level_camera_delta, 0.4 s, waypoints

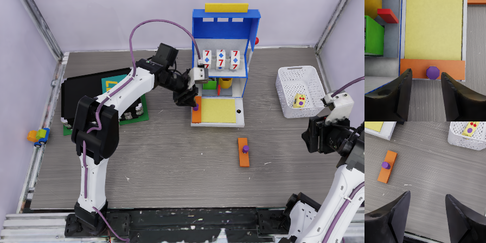R 348 721 367, -20 59 79, 97 -2 26, 47. L 25 832 562, 79 61 2, 0 3 -100, 40. Camera 970, -2 87 49, 100 2 0

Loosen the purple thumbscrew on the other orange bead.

R496499502501497503499 L505495490497505497501
